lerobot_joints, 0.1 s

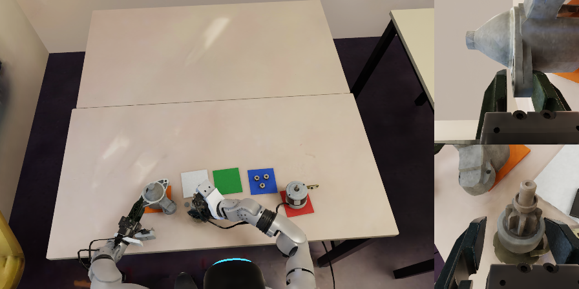R joints -64 -19 54 18 80 44 -10, 322 96 52, 32 69 -64, 72 -62 -31, 60. L joints -46 72 -95 39 11 -34 61, 336 269 70, 92 -40 0, 0 0 -100, 22. Camera -18 41 1085, 48 -2 -88, -5 -100 0
{"right_j1.pos": -63.7, "right_j2.pos": -19.0, "right_j3.pos": 54.1, "right_j4.pos": 17.9, "right_j5.pos": 79.8, "right_j6.pos": 44.1, "right_j7.pos": -10.4, "right_grip.pos": 73, "left_j1.pos": -45.8, "left_j2.pos": 72.5, "left_j3.pos": -95.5, "left_j4.pos": 39.2, "left_j5.pos": 11.2, "left_j6.pos": -34.1, "left_j7.pos": 61.5, "left_grip.pos": 26}

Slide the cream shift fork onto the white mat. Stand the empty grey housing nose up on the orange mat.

{"right_j1.pos": -64.0, "right_j2.pos": -18.9, "right_j3.pos": 54.5, "right_j4.pos": 18.1, "right_j5.pos": 79.2, "right_j6.pos": 44.1, "right_j7.pos": -10.0, "right_grip.pos": 30, "left_j1.pos": -45.7, "left_j2.pos": 72.2, "left_j3.pos": -95.6, "left_j4.pos": 39.4, "left_j5.pos": 11.1, "left_j6.pos": -34.1, "left_j7.pos": 61.1, "left_grip.pos": 52}
